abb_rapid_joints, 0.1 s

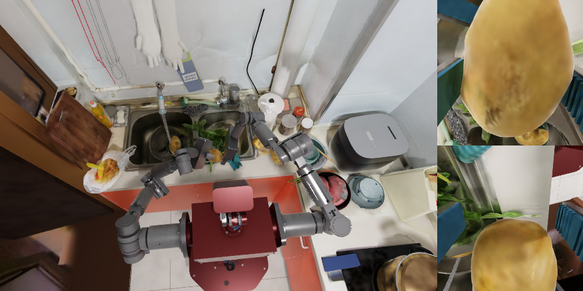R joints 18 114 83 37 34 74 112, 402 -10 300, -13 30 -95, -97 17 18, 74. L joints -137 -95 150 -114 -30 106 41, 415 58 315, 36 -39 -85, -74 43 -51, 67. Camera -123 44 1408, 47 -3 -88, -8 -100 -1
T_ROB_R: MoveAbsJ [18.3,114.3,83.1,36.8,34.4,74.4,111.8], vmax, fine, tool0;
T_ROB_R: g_MoveTo 74.0;
T_ROB_L: MoveAbsJ [-136.9,-95.3,150.4,-113.8,-29.6,106.0,41.4], vmax, fine, tool0;
T_ROB_L: g_MoveTo 67.2;

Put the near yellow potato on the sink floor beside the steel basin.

T_ROB_R: MoveAbsJ [20.8,110.8,89.6,39.3,27.6,73.9,112.4], vmax, fine, tool0;
T_ROB_L: MoveAbsJ [-134.0,-91.7,147.6,-120.0,-26.4,111.2,35.5], vmax, fine, tool0;
T_ROB_L: g_MoveTo 48.4;
